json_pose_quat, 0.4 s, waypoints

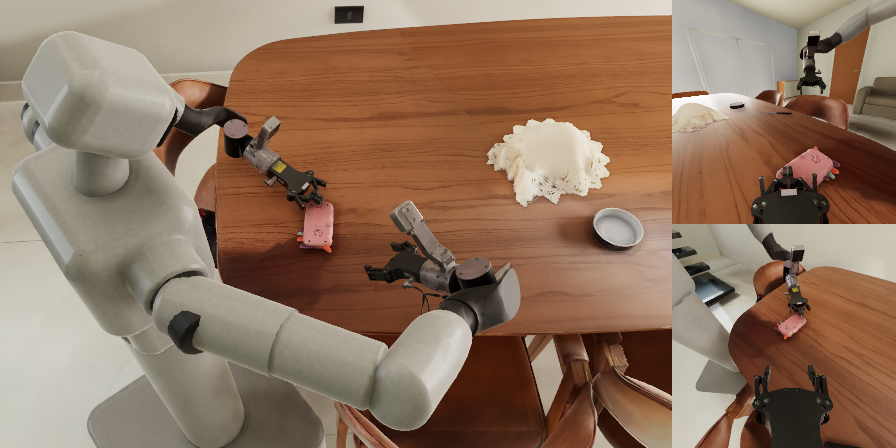R 393 -191 155, -7 82 -57, 100 8 1, 69. L 435 83 45, 26 -95 -19, -97 -26 -1, 2. Camera -85 -644 1162, 37 46 -81, 78 -62 0
{"right": {"position": [0.393, -0.191, 0.155], "rotation": [0.338, -0.600, -0.654, -0.314], "gripper": 0.069}, "left": {"position": [0.435, 0.083, 0.045], "rotation": [0.384, 0.611, -0.471, 0.507], "gripper": 0.002}}

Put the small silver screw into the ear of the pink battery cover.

{"right": {"gripper": 0.071}, "left": {"position": [0.433, 0.083, 0.042], "rotation": [0.384, 0.611, -0.471, 0.508], "gripper": 0.000}}
